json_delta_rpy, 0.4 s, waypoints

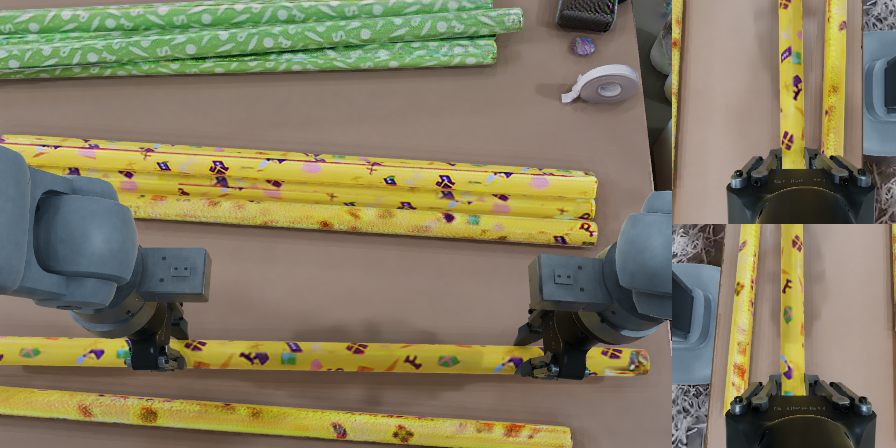R 357 -187 53, -1 25 -97, 100 3 0, 26. L 345 163 53, 0 -14 -99, -100 -3 0, 26. Camera 94 -9 979, 40 2 -92, 5 -100 0

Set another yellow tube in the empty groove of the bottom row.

{"right": {"position": {"x": 29.7, "y": 6.5, "z": 5.0}, "rotation": {"roll": 0.4, "pitch": 0.1, "yaw": 0.0}, "grip": 0.17}, "left": {"position": {"x": 29.4, "y": 11.5, "z": 10.0}, "rotation": {"roll": 0.4, "pitch": -0.1, "yaw": -0.2}, "grip": 0.15}}
